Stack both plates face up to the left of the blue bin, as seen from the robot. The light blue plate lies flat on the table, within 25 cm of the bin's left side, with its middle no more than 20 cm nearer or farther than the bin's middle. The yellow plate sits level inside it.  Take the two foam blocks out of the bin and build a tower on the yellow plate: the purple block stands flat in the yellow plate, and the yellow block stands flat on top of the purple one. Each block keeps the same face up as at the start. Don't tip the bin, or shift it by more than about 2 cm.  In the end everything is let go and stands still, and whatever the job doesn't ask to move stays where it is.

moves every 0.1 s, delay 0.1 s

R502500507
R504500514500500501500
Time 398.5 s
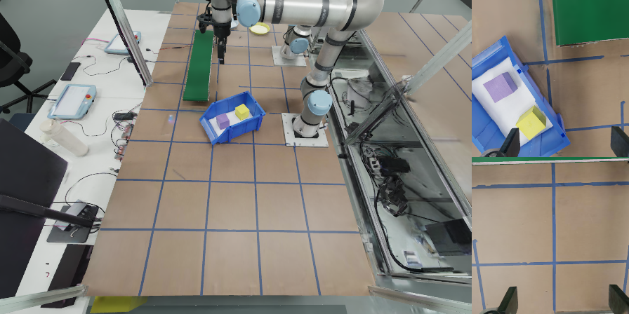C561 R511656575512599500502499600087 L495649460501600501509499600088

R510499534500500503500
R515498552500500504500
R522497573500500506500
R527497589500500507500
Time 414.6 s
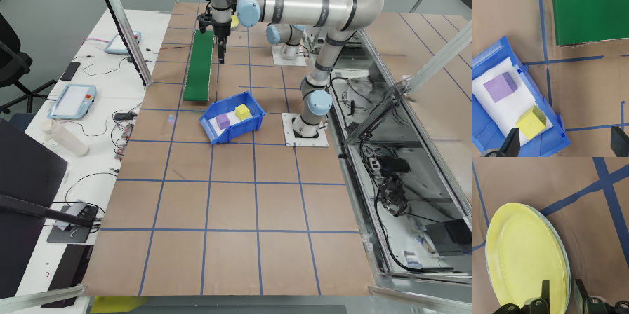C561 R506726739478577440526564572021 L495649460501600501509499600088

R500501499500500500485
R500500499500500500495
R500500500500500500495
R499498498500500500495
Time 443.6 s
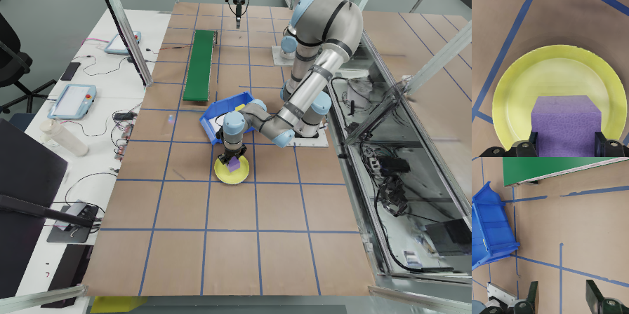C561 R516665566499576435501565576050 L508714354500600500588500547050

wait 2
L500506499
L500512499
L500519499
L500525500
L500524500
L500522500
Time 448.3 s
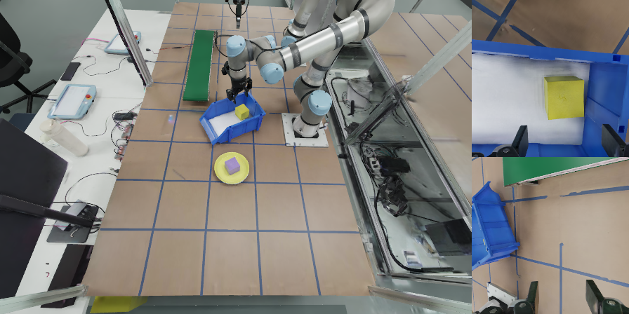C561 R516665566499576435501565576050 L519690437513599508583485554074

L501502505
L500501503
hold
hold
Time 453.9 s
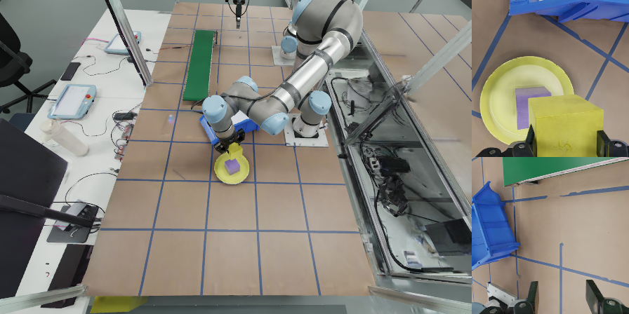C561 R516665566499576435501565576050 L510692356522597512585475546055

L500530492
L501519496
L501511498
L501506499
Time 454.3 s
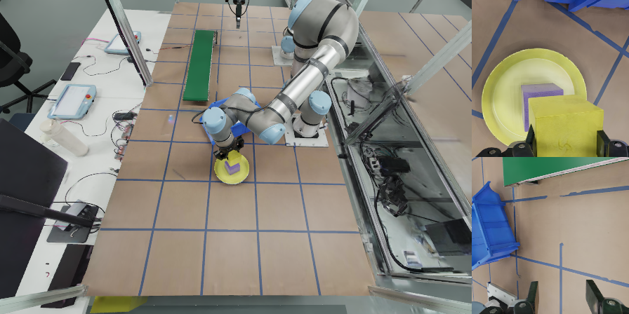C561 R516665566499576435501565576050 L509698354522597512585475546055

L501504500
L500503500
L500502500
hold
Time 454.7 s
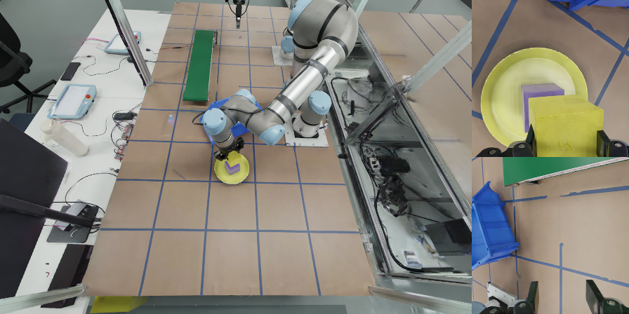C561 R516665566499576435501565576050 L510699354522597512585475546055

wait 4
L501506500
L501512500
L501519500
L502525500
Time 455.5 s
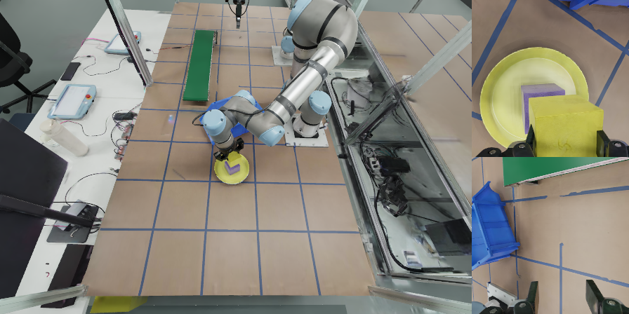C561 R516665566499576435501565576050 L510701354522597512585475546055

L501525500
L501523500
L501516500
L501510500
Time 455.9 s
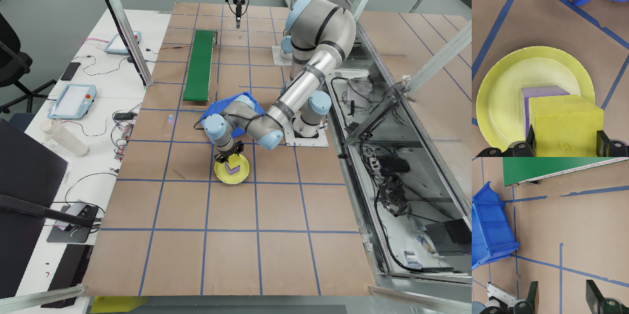C561 R516665566499576435501565576050 L510707354522597512585475546055

L501506500
L500503500
hold
hold
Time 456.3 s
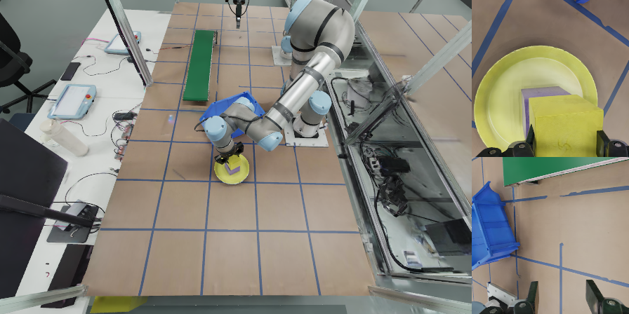C561 R516665566499576435501565576050 L510708354522597512585475546055

L500500500500500501528
L500499500500500501528
L500499500500500500528
L500498500500500500528
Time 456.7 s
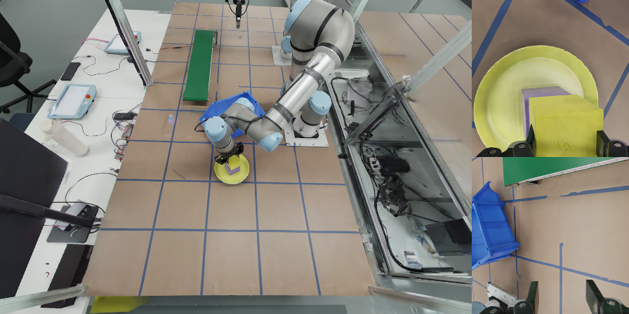C561 R516665566499576435501565576050 L510709354522597512585475546062

L499492499499500500520
L497487498
L493472496
L490459495
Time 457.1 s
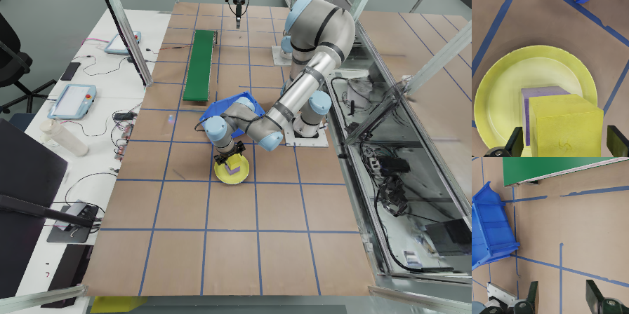C561 R516665566499576435501565576050 L510707354522597512585475546082

L488449494
L487442493
L489449494
L490458495
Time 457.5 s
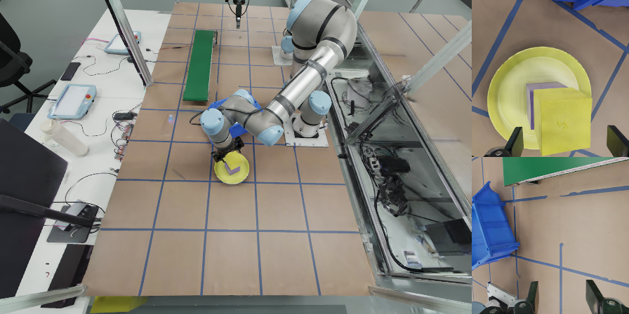C561 R516665566499576435501565576050 L507695352522597512585475546082

L493472497
L496483498
L497491499
L499495500
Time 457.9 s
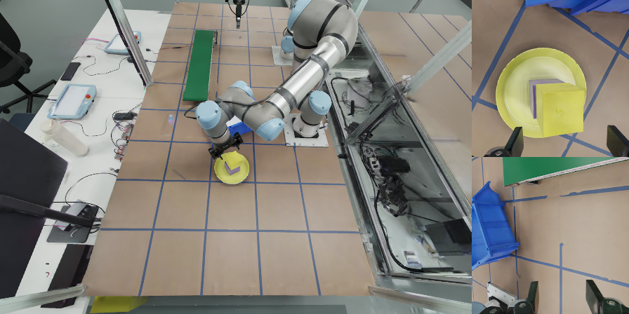C561 R516665566499576435501565576050 L506688352522597512585475546082

L499497500
hold
hold
hold
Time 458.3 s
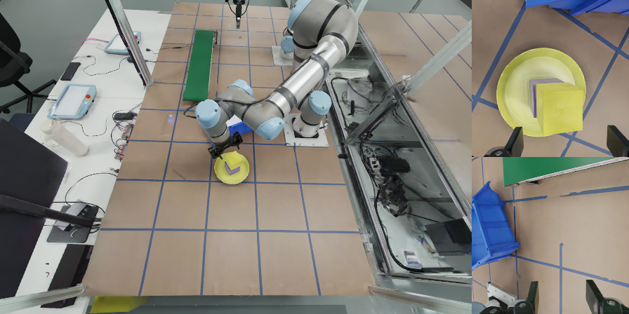C561 R516665566499576435501565576050 L505688352522597512585475546082

hold
hold
hold
hold
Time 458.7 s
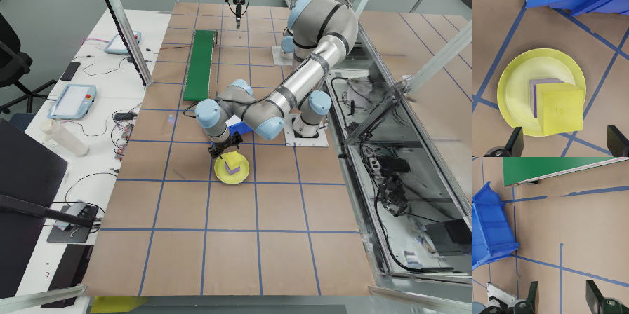C561 R516665566499576435501565576050 L505688352522597511585475546082

hold
hold
hold
hold
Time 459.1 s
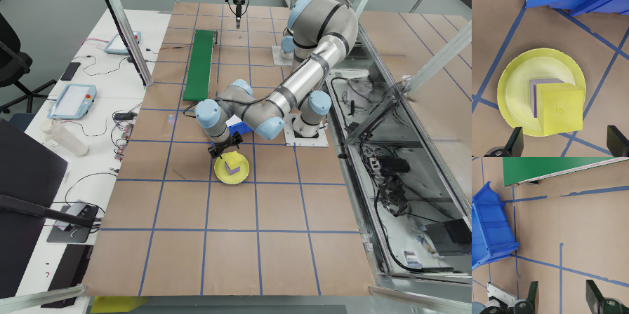C561 R516665566499576435501565576050 L505688352522597511585475546082

hold
hold
hold
hold
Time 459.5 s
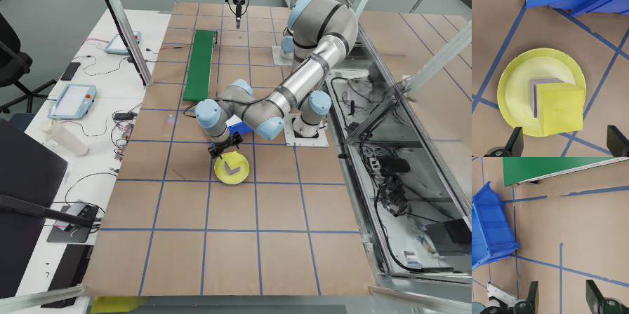C561 R516665566499576435501565576050 L505688352522597511585475546082

done
